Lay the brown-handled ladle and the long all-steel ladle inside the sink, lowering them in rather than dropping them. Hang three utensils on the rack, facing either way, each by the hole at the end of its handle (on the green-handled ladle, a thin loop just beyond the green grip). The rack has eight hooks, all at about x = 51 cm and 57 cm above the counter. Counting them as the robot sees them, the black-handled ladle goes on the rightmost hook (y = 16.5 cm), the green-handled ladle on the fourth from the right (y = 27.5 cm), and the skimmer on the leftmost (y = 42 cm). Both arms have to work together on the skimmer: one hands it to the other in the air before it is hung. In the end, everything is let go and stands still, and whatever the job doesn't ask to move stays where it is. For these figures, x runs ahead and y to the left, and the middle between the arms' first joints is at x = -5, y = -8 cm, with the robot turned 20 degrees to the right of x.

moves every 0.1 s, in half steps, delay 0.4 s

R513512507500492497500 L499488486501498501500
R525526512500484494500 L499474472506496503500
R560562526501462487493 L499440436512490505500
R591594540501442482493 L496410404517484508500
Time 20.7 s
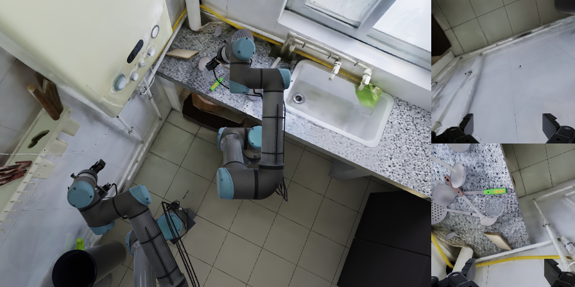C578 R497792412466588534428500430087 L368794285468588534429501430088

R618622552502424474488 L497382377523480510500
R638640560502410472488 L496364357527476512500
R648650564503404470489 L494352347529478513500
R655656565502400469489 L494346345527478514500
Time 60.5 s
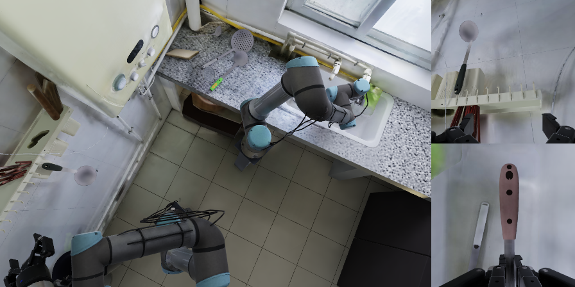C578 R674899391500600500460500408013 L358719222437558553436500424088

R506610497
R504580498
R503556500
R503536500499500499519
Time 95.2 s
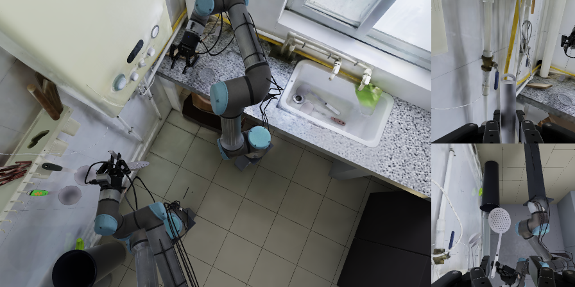C578 R455796397460534415590499457054 L393790298487548587599497516022

L365428316477436492490
L364424317483434492490
L363422319487432493490
L363418321491430495490
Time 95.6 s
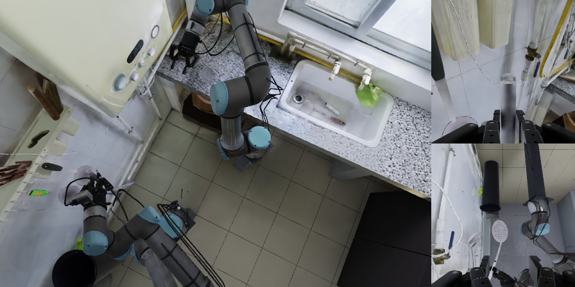C578 R455796397460534415590499457054 L377783276468559574591498541022

L361416323494428495490
L368424334497434497490
L374432345497440497490
L387446369499452499490
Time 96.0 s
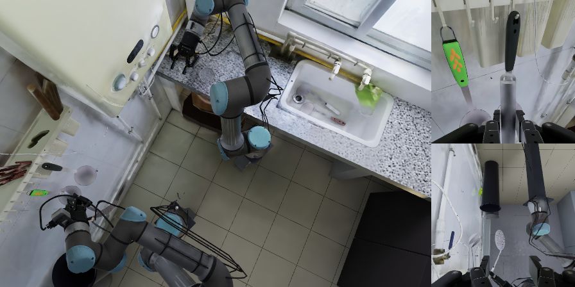C578 R455796397460534415590499457054 L360774255452566558577499564022

L399458388499462499490
L420470415500474500490
L438478437500482500490
L459486459500488500490
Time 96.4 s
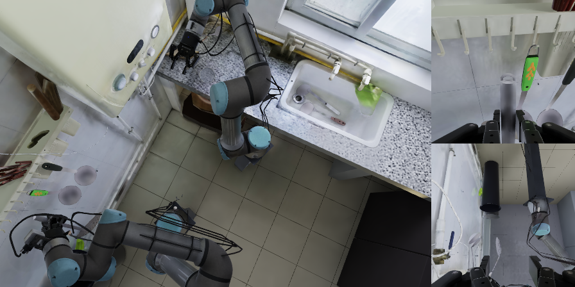C578 R455796397460534415590499457054 L344765235439568541556500583022

L475490477500494500490
L487494488
L493496493
L497496497
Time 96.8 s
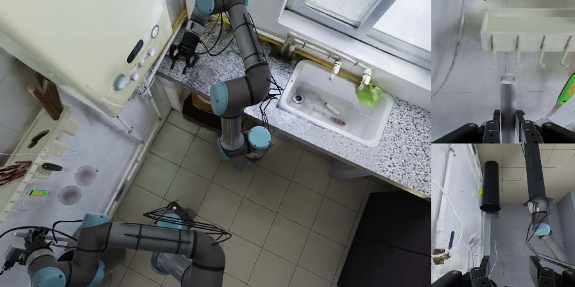C578 R455796397460534415590499457054 L334761224435568533545500589022

L499498499
L499498499
hold
hold
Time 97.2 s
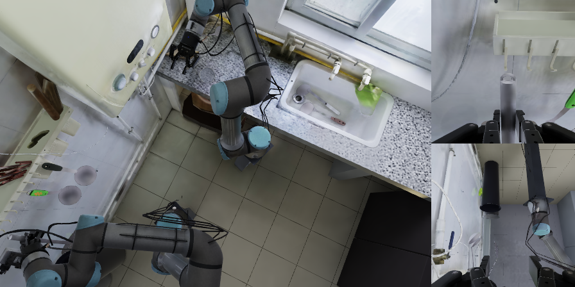C578 R455796397460534415590499457054 L332760222434569532543500590022

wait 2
L496502502
L490504505
L478508509
L468514514
L461516516501500501490
L457520517
L461522516503500506490
L467524515503500508490
L471524514505500510490
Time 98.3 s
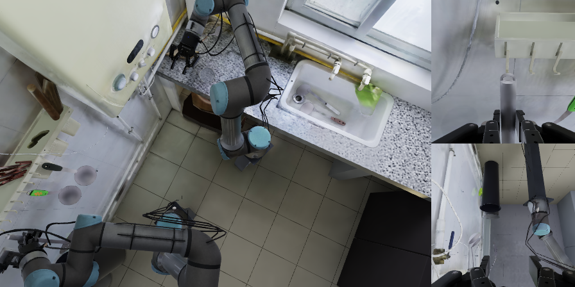C578 R455796397460534415590499457054 L330761222434568532543500590022

L474524514505500510490
L478520512506500511490
L482516511506500511490
L485514508506500514490
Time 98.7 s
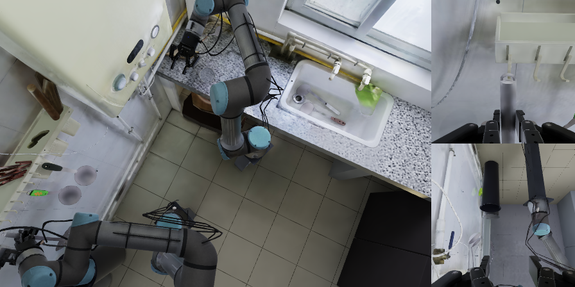C578 R455796397460534415590499457054 L325763224433566532543500590022

L488510508506500514490
L489510506508500515490
L489506506508500515490
L490506505508500515490
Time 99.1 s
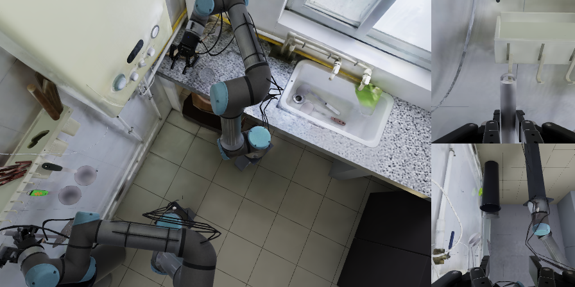C578 R455796397460534415590499457054 L322765225430563534543500590023

L490506505508500515490
L490506505508500515490
L490506505509500517490
L490508505509500517490
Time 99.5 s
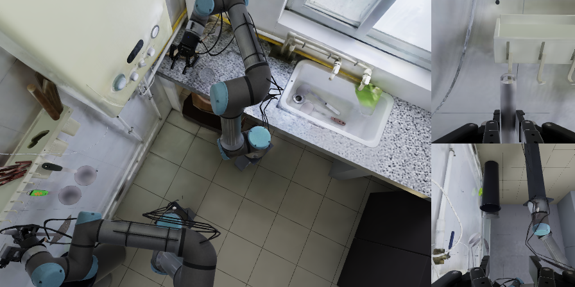C578 R455796397460534415590499457054 L320766226426557536543500590023

L490508505509500517490
L492508506508500515490
L492508506506500514490
L493506505505498513490
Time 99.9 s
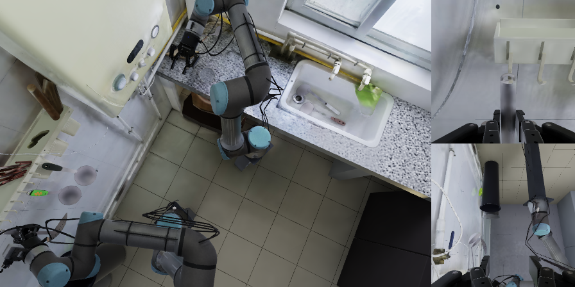C578 R455796397460534415590499457054 L319766227423551537543500590022

L494506503503498508490
L497504503503500506490
L499504501
hold
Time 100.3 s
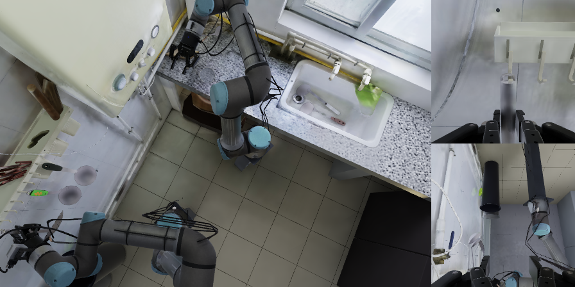C578 R455796397460534415590499457054 L318766227419544539543500590022

hold
hold
hold
hold
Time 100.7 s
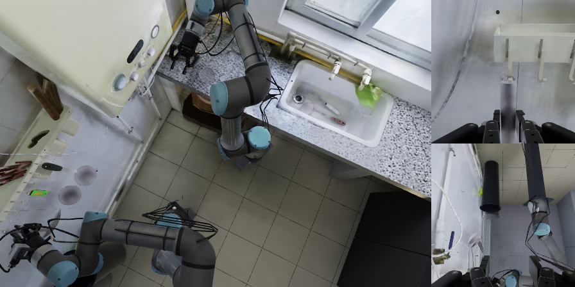C578 R455796397460534415590499457054 L317767228417541539543500590022

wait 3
L500500500500500500514
L500502500500500500510
L500502500500500500524
L500504500500500500524
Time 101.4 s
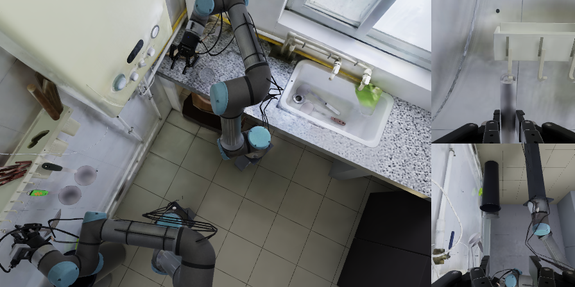C578 R455796397460534415590499457054 L317767228418540540543500590022

L514500494500500500528
L526496486500500500518
L563486471500500500528
L592478457500500500522
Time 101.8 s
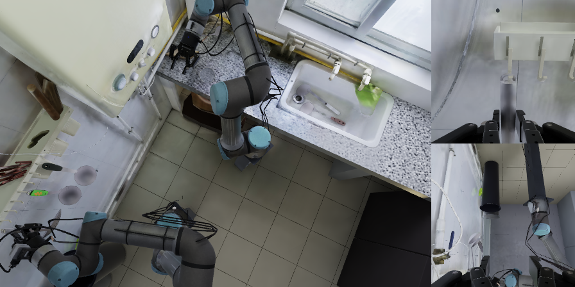C578 R455796397460534415590499457054 L317767228418541540543500590029

L613474446500500500536
L624470443500500500534
L608474450500500500526
L589480460500500500519
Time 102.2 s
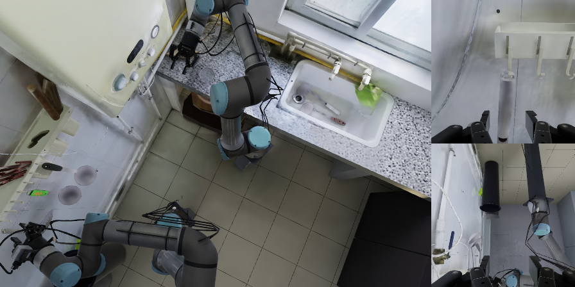C578 R455796397460534415590499457054 L321767226418541540543500590051

L560486474500500500510
L536492484
L518496492
L508498497
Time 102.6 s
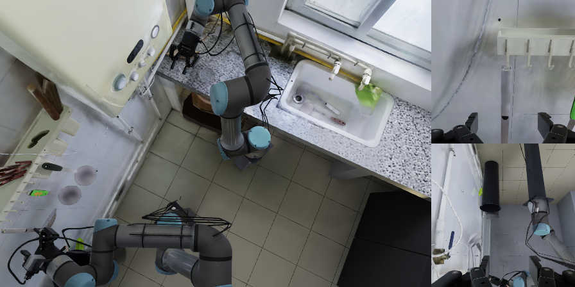C578 R455796397460534415590499457054 L334763220418541539543500590082

L504500498
hold
hold
hold
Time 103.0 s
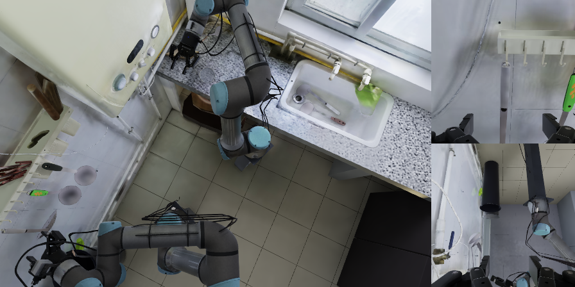C578 R455796397460534415590499457054 L340762217418541539543500590088

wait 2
R512516505507500498500
R526530510514500494500
R560570523533500485489
R591602535551500477489
R616634545565500471480
R634654553575502466480
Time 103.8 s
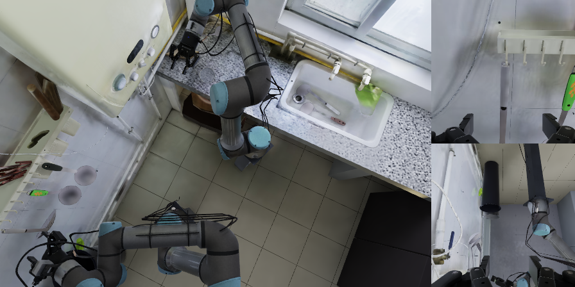C578 R455797397460535415590499457054 L340762217418541539543500590088

R644664559581502463481
R650670562583502460482
R652672562583502460481
R654672563586502460483
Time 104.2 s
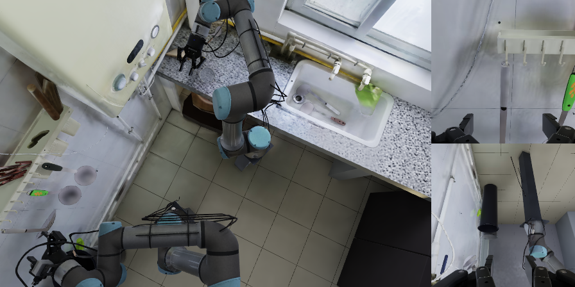C578 R464808401464552423591500458044 L340762217418541539543500590088

R654670563586502460482
R654670563586502460483
R651666561582502461483
R648662558579502462483
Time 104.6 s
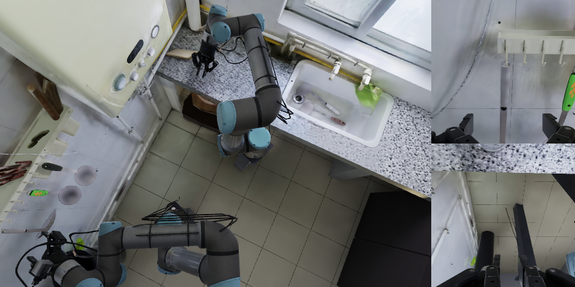C578 R482828408475580446591500458025 L340762217418541539543500590088

R625642539560500471491
R601622523543500480492
R579604505525500488500
R562592495514500494500
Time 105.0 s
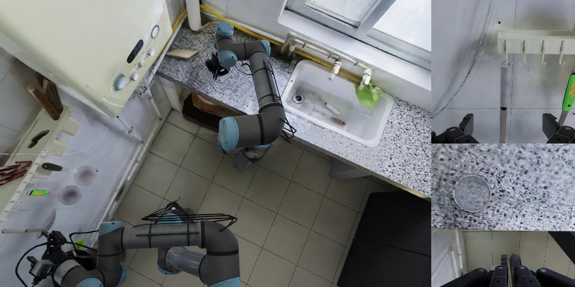C578 R500850415489597477590500457008 L340762217418541539543500590088

R549580491507500498500
R541570491
R534564493
R530558495
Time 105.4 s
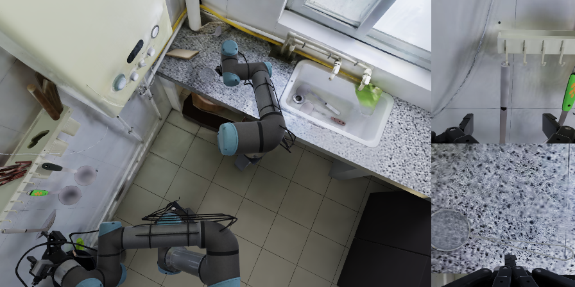C578 R512864419499600497590500457000 L340762217418541539543500590088

R525556493
R524556495
R520556496
R518556498
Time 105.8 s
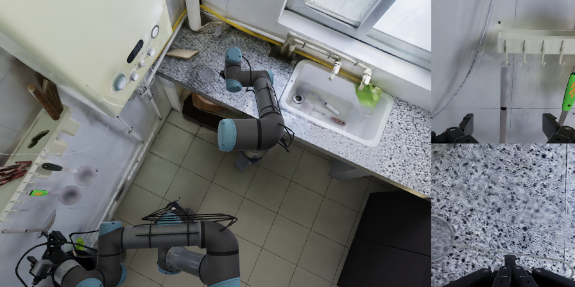C578 R518874418500600500590500457000 L340762217418541539543500590088

R517554499
R514550499
R511542500
R508532500
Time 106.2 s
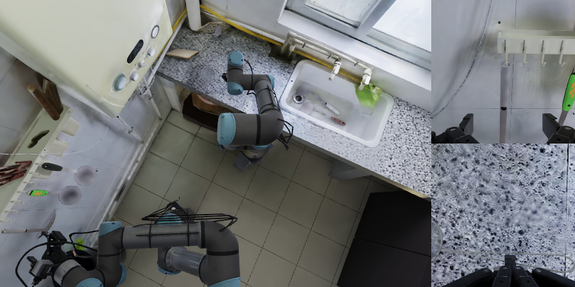C578 R522881417499600500590500457000 L340762217418541539543500590088

R506522500
R503512500
R503506500
hold
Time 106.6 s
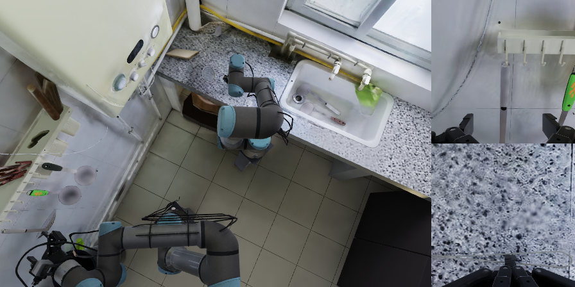C578 R523887417499600500590500457000 L340762217418541539543500590088

hold
hold
hold
hold
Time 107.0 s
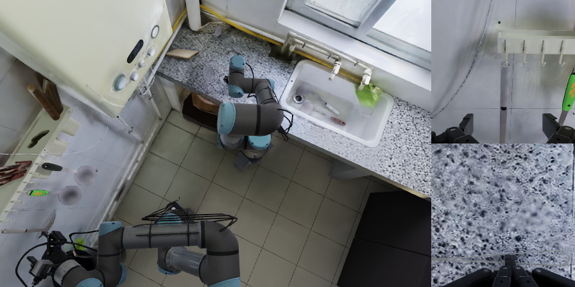C578 R524889417499600500590500457000 L340762217418541539543500590088

R499502501
R499504501
R499508501
R500512500
R499512499
R499512499
R499506499
R500500500
R500490500
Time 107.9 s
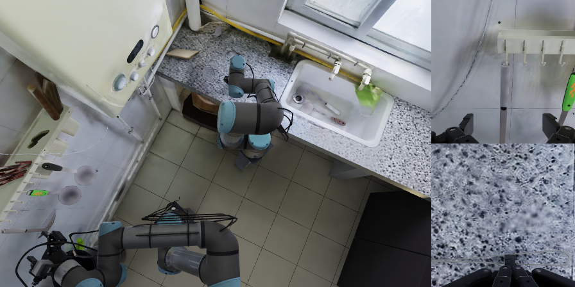C578 R524890418499600500590501457000 L340762217418541539543500590088

R500482500
R496462502
R492442506
R488426508
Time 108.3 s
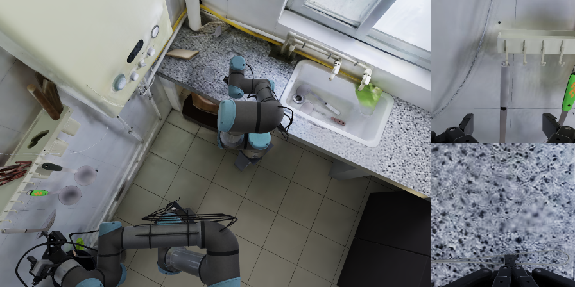C578 R524891417499600500590501457000 L340762217418541539543500590088

R483414509
R482406511
R481402509
R476396511501500499519
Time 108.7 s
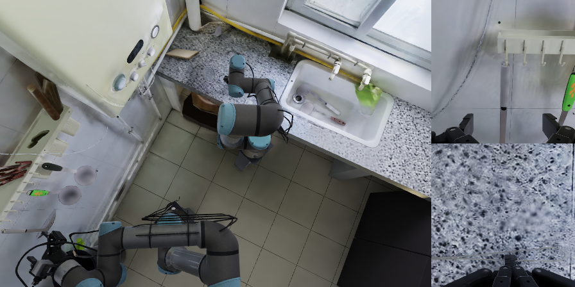C578 R524888417499600500590500457000 L340762217418541539543500590088

R475392512501500499519
R472388512501500499540
R471384514500500500540
R468384514500500500540
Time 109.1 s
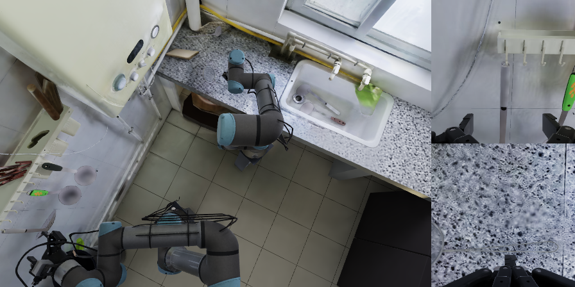C578 R522877419499600500590500457000 L340762217418541539543500590088

R468382514500500500540
R468386514500500500540
R469392513500500500540
R474410511500500500534
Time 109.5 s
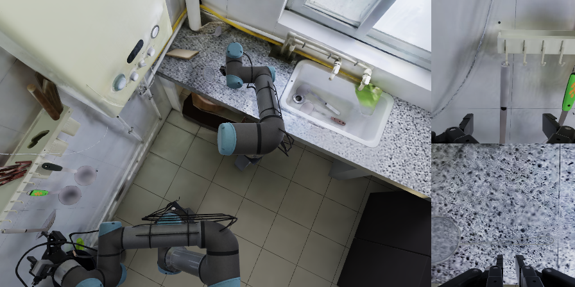C578 R519866420500600500590500457019 L340762217418541539543500590088

R479428508500500500528
R486452506500500500514
R492470503501500499507
R496482502
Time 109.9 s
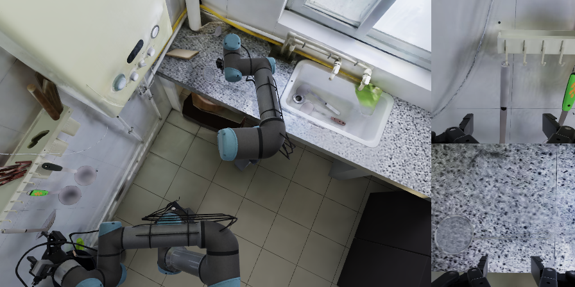C578 R515851422500600500590500457066 L340762217418541539543500590088

R499490501
R500494500
R500494500
R500496500
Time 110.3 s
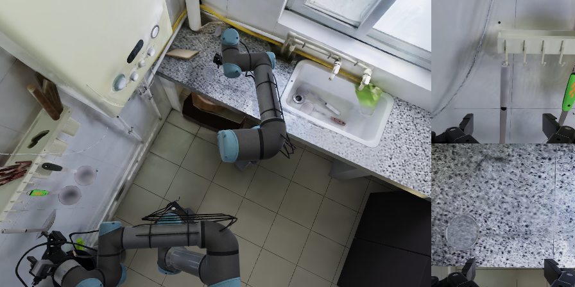C578 R513845423500600500590500457087 L340762217418541539543500590088

hold
hold
hold
hold
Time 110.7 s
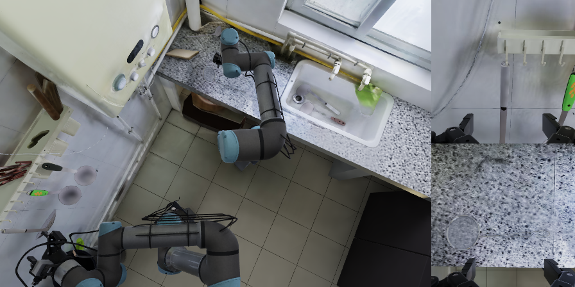C578 R513844423500600500590500457087 L340762217418541539543500590088

hold
hold
hold
hold
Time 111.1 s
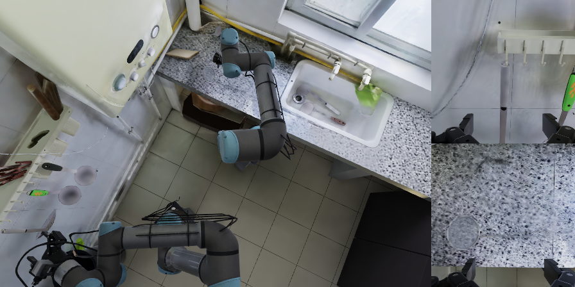C578 R513844423500600500590500457087 L340762217418541539543500590088

hold
hold
hold
hold
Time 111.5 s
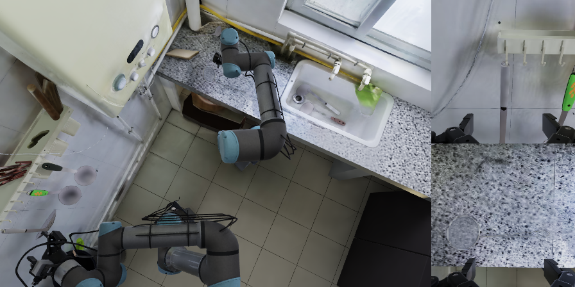C578 R513844423500600500590500457087 L340762217418541539543500590088

hold
hold
hold
hold
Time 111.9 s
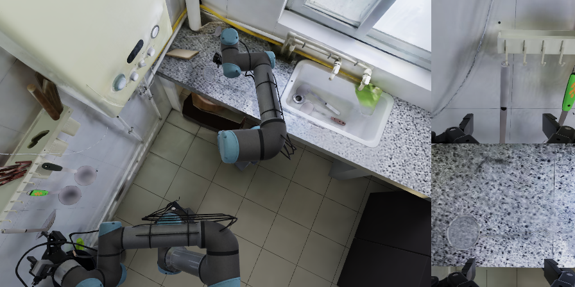C578 R513844423500600500590500457087 L340762217418541539543500590088

done
